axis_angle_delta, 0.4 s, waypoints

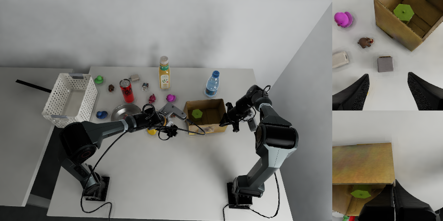R 287 -244 92, -7 42 -90, -99 -12 3, 3. L 256 9 107, 37 -29 -89, -61 -79 1, 68. Camera -167 -8 939, 52 3 -85, 5 -100 -1

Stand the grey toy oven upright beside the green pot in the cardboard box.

right position: -0.2 0.0 0.1; rotation: 0.46 0.84 0.30 0.7; gripper: 0.0
left position: -0.3 0.5 -1.2; rotation: -0.04 0.03 1.00 0.6; gripper: 6.8
